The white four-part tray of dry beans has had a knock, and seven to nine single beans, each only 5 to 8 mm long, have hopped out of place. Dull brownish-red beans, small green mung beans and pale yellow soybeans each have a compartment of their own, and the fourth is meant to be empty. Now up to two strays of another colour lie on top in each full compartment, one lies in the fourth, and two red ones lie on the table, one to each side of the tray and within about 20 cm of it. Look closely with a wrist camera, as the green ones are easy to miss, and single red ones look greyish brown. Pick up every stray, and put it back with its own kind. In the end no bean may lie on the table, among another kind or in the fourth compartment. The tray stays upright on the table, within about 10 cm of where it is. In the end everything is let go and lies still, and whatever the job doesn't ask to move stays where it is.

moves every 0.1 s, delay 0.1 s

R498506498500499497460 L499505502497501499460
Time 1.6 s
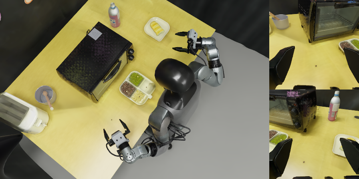C573 R556765398406525522524504597082e608767345 L476768287451525584586496551082e536777262

R496511497500498495460 L498510504495502498460
R494515495500497493460 L497514505493503497460
R494516495500496492469 L497516505492503497470e505490488
R496512496500497494482 L497512502494501498483e507489487
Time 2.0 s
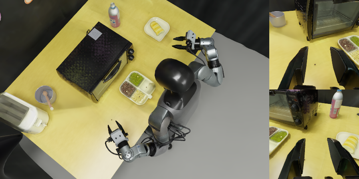C573 R555768397407529520522503597031e608767345 L476771289455530584588496548030e536777261

R496512496500497493494 L499510504495502498494
R496514495500498493500 L497510506495502499500
R495516495500497492500 L497513505493503498500
R494516495500497492500 L497516504492502498500
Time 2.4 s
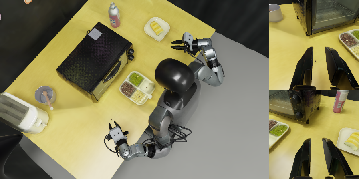C573 R553773396409537517519502598019e608767346 L476775291458537583589497546019e537774257

R496511496500497494500 L497511502494501498500e499493492
R496512495500497494500 L498512502494502498500e499492491
R496514495500497493500 L498512503494503498500
R495516495500497491500 L497514505493503498500
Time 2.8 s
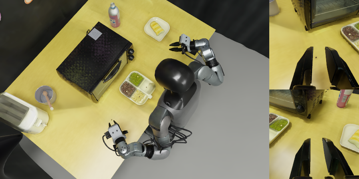C573 R552777394411543514516501599019e609767346 L475780292462544581590498543019e536772255

R495516495500496491500 L497515503492502498500
R497512496499498494500 L497511501494501498500
R497512496499498494500 L497511501494501498500
R496514496500498493500 L496512502493501498500
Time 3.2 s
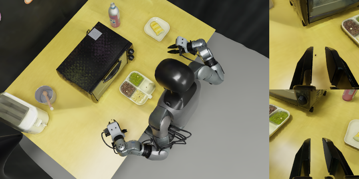C573 R550782393414551511513501599019e609766348 L475784294466551579591498540019e534771254

R495516495500497492500 L496514503492502498500
R494516495500496492500 L497515503492502498500
R496511497500497494500e503496507 L497511501494501499500
R496512497500497494500 L497511501494501499500
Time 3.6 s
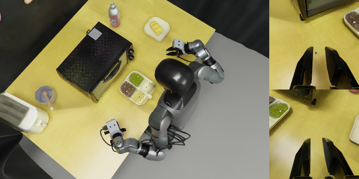C573 R549787392419558508510500600019e609765349 L474789295470558576593498538019e531771253

R496514497500498494500 L496512502493501498500
R496517496499498493500 L496514502492502498500
R496517497499498492500 L496515502492502498500
R497512497500498494500 L497511501494501499500
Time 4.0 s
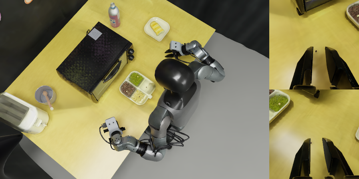C573 R548791391423563506507500600019e610765351 L473792296473563573593498536019e529770253

R498512498500498494500 L497510501494501499500
R498512498500498494500 L497510500494501499500
R498513498500498494500 L496511500494502499500
R498512498500498494500 L496510500494501499500
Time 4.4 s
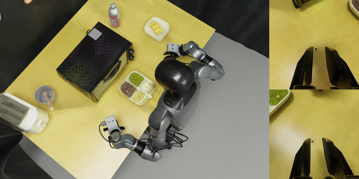C573 R546796390427568503504500600019e609765354 L473797297477569569594498533019e527770253

R498511498500498495500 L496509500495501499500
R498510499500498495500 L497508500495501500500
R499508499500499496500 L497506499496501500500
R499507500500499496500 L496505499496501500500
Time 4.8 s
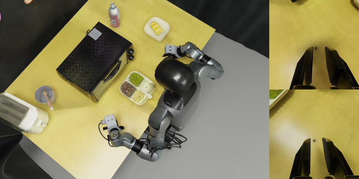C573 R546800388432573500501501600019e608765356 L473801298481573565595497531019e524770253

R499506500500499496500 L496504500496500500500
R499506500501499497500 L496504500496500501500
R499506500501499497500 L497504499497500501500
R499506500501499497500 L496503499497501501500
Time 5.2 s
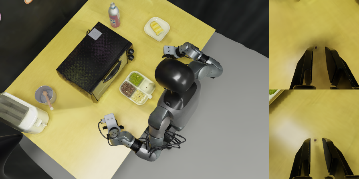C573 R545802388434575499500501600019e607765358 L473803298483576563595497530019e523770253

R499505500500499497500 L495503499497500501500
R500505501500500497500 L495503499497500501500
R499505501500500497500 L496503499497500501500
R499505500501499497500 L496503499496501501500
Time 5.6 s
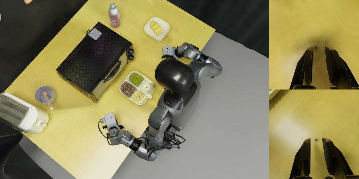C573 R545804388437577498499502600019e607765359 L473805299484577561596497529019e522770254

R499505500501499497500 L496503499496501501500
R499505500501499497500 L496503499497500501500
R499505501 L496503499497500501500
R499505501501499497500 L495502499497500501500
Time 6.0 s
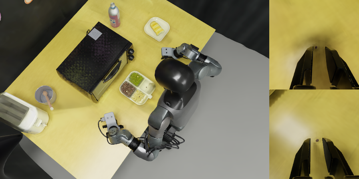C573 R544806387439579498498502600019e606765360 L473806299486579559596497528019e520769254

R499503501 L495501499
L496500499
L496499498
R500500502 L495498498
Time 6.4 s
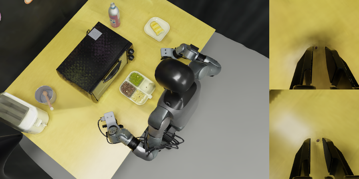C573 R544807387441580497498502600019e605765360 L473807299486580558596496527019e520769254

R500499502 L496498498
L496497498
L496497499
L497498500
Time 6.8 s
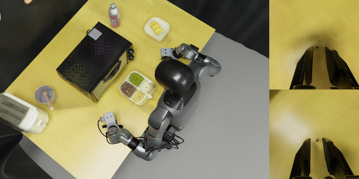C573 R544807387441581497497501600019e605765360 L472807299486581557596497528019e520769254

L498499500
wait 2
R500502501 L500502500
R500504501 L500504500
R500506501 L500506500
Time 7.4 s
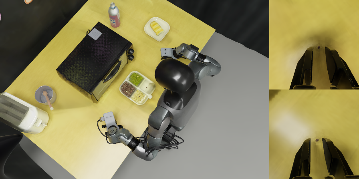C573 R544807387441581498497501600019e605765360 L472807299485581557596499528019e519769254

R500507500 L501507501
R500506500 L501507501
R500506500 L501506502
R500506499 L501507502
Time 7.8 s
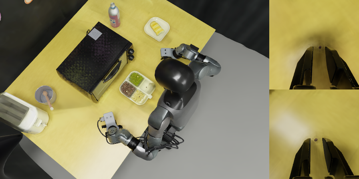C573 R544808388441581498497500600019e605766360 L471808299484581557596499528019e520770254

R500507499 L501507502
R500507499 L501507501
R500507500 L501507501
R500507500 L502507501
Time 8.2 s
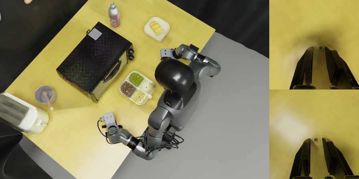C573 R545810388441581498497500600019e605766360 L471811299484581557596499528019e520770255

R500506499 L502506501
R501505498 L502505501
R502505498 L503505500
R503505498 L503504500
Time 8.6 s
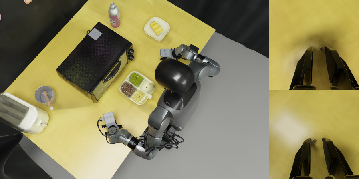C573 R544811389440580499496499600019e605766360 L471811299484580558596500527019e520771255

R503505498 L503504499
R503505497 L503505499
R503505498 L503504499
R503505498 L503504499
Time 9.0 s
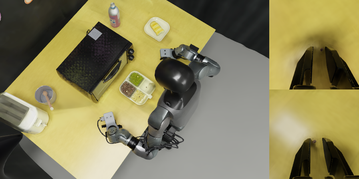C573 R544811389440580499496499600019e605767360 L471811300484580558596500527019e520771255

R504505498 L503503499
R504505498 L503503500
R503505497 L502503499
R503505498 L502503499
R504505498 L502503499
R504505497 L502503499
R504505497 L502503499
R503505498 L503503499
R503504498 L502503499
R504505498 L502503499
R504501497 L502500500
R503497498 L502497500
R502497498 L502498500
R501499499 L502500500
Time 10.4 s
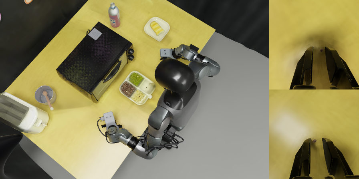C573 R544811389441581499497500600019e604766360 L471811300484580557596499528019e520771256

R500500499499500501481 L501500500500500500482
R500500499499500501481 L501500500500501500482
R500500499499500501494 L501500500500501499494
hold
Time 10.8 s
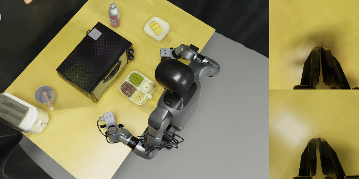C573 R544811389441581499498500600005e605766360 L471811300483580557596499528004e520771256

hold
hold
R500495499 L500495500
R500491499 L500491500
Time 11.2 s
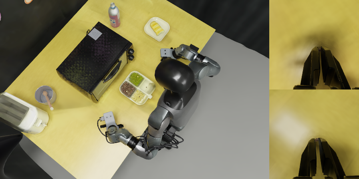C573 R544811389441581499498500600005e605766360 L471811300484580557596499528004e519771256

R499485499 L500486500
R499482499 L499481502
R496483496 L501480505
R494484493 L503482508
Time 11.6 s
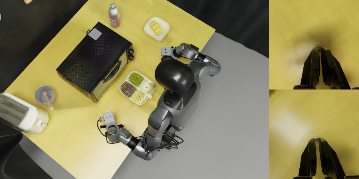C573 R545807389441581499498501600005e605765361 L472808299485582556596498529004e519770255

R494490494 L503487507
R496494497 L500492505
R498497499 L498494503
R498497500 L498495503
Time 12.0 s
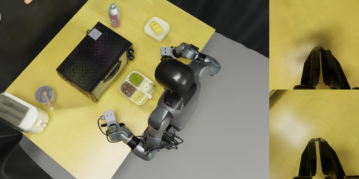C573 R544804387441581498499501600005e605765361 L473805300485582556596497529004e518769254

R498497500 L498495503
R498498500 L498495503
R498498500 L498497502
L499498501
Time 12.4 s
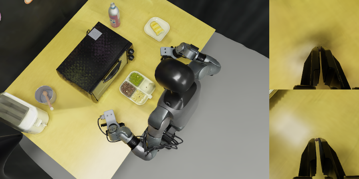C573 R543804387441581498498501600005e605765361 L473804300485581556596498529004e518769254

hold
hold
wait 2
R498499498500499500496 L503499505
R496497497500498499496 L505497511501502500497
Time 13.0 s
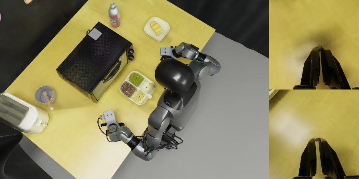C573 R543803387440580498498500600005e605765362 L472804301485581557596499528004e518769254

R495496496 L508497514
R496497494500497499496 L509498515501503500497
R497498494 L508499512
R496498494 L508500513501502500497
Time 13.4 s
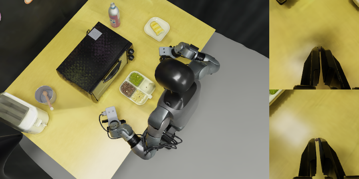C573 R541802386441581498496500600005e604765364 L475802305486580559597499525004e517770255

R495498495499498499496 L509500513501502499497
R495498495499497499496 L509499515501503499497
R495498495500497499496 L510499515
R496498494 L509500513501502499497
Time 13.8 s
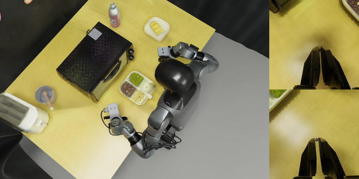C573 R539800385441581496493500600005e603765365 L477801310488579560598499521004e516771257

R496498494500498499496 L509501513501502499497
R496498495 L508501513501502500497
R495498495500498499496 L509500515501503500497
R495498494499497499496 L510501515501503500497
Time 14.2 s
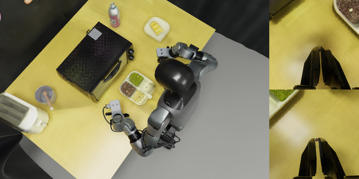C573 R538799383442581495490500600005e601765367 L480801315490578561598498519004e515772259

R496498495 L508501513
R496499495 L509501513500502499497
R496499494500498499496 L508501514500502499497
R495498494 L509502515500503500497
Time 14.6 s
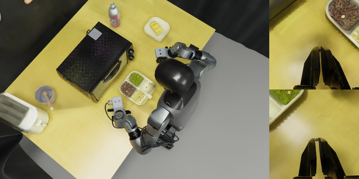C573 R536798382442581493488500599005e600765369 L483800320492577563599498515004e513774261

R495498494500497499496 L510503515501503500497
R496499495 L508502512
R496499496500498499496 L507502513500502500497
R495499495500498499496 L508502514500502500497
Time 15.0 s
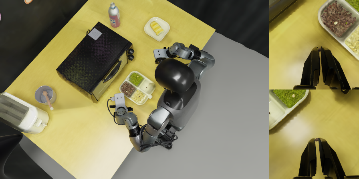C573 R534797380443582492485500599005e598765370 L485801324494577564599498512004e512775264

R494499495500498499496 L509503515501503500497
R495499495500498499496 L510503515
R496499496 L507502513500502500497
R496499496500498499496 L508502513500503500497
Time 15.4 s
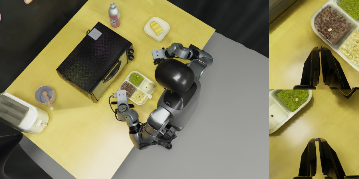C573 R532796379443582490483500598005e595765372 L488801329496576565600498509004e511776267

R495499495500498499496e494496508 L508503514500503500497
R494499495500497499496 L509504515501503500497
R495500494499497499496 L509505515
R495500495 L507504513500502500497
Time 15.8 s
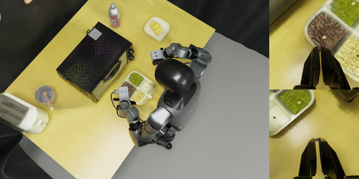C573 R530795377444582489480500598005e593764375 L491802334498575566600498506004e510778271

R496500496500499499496 L507504514500503501497
R495500496500498499496 L508505514500503501497
R494500494 L509505516501503500497
R494500494500498499496 L509504517501503500497
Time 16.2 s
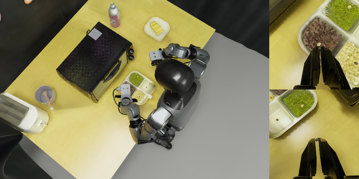C573 R528794376445582487477500597005e591765376 L493803338500575566600498503004e510779274

R495500496 L507503514
R495500495500498499496 L507507512
R494499495500498499496 L506511510e502502503
R494499495 L505510509e502501501
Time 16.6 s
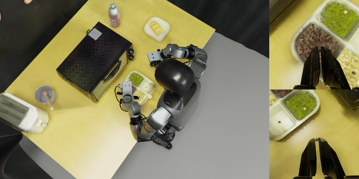C573 R527794374446583486475500597005e588765377 L495804342501575566600498501004e510780277

R495500496499498499496 L506506506501502500514
R495501495e494496506 L504502504501502500509
R494500496500498499496 L503497503501502500505
R494500495 L503493502
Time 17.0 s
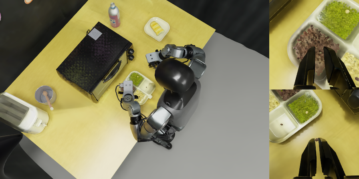C573 R525793372447583485472500596005e585764379 L496806344501574567600499501013e510780277

R494501496500498499496 L500491497501500500518
R495502496 L497491492502499500518
R494501496500498499496 L495493490503499500510
R494500497 L495492490504499500500
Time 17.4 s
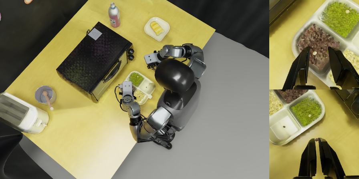C573 R523793371447583483469500595005e583764380 L494804341499574567600499502030e510779275

R494500496500499499496 L494492490504499501500
R494501497499499499496 L494492490504499501500
R494501496499498498496 L494492490504499501500
R493501496 L494492490504499500500
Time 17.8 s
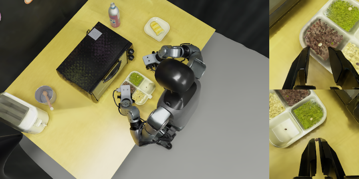C573 R521792369448584482467500594005e580763381 L492802337497572570600499504030e512778270

R493501496500498499496 L494493490504499500500
R494501495 L493494490504499500500
R494501497500499499496 L493494489504499500500
R494500496500498499496 L493494489504498500500
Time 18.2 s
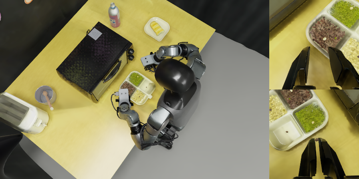C573 R519792368449584481465500594005e577762383 L489800333496569572600499506030e514777266

R494501497 L493495488504498500500
R493501496500498499496 L493496488504498501500
R494501496 L492496488503499501500
R493500496500499499496 L493496489503499500500
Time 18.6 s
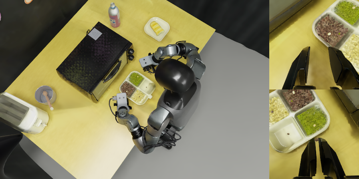C573 R517792366450584480462500593005e574761384 L487799328494566575600499509030e517775262

R494500496 L493496490503499500500
R494500496499498499496 L494497490503498500500
R495501497 L495498492503499500500
R494500498 L496498492
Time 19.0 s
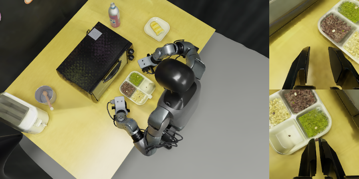C573 R515792365452585479460501592005e572760384 L484797324492564577599500511030e519774259

R494499498 L497499493502499499500
R494499498500499500496e495492505 L497499493
R495500499e496489506 L497500494502499499500e503496494
R495500498 L498500495
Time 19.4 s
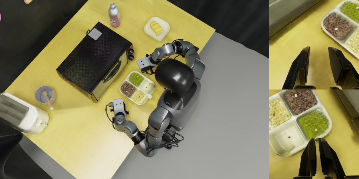C573 R514792364452585479459500591005e571759385 L483797321491562578599499512030e521773258

R495500495 L498500495502499500500
R495499499 L498500496
R496499500500499500496e498490505 L498500496
R495499500e498487506 L498500496501499499500
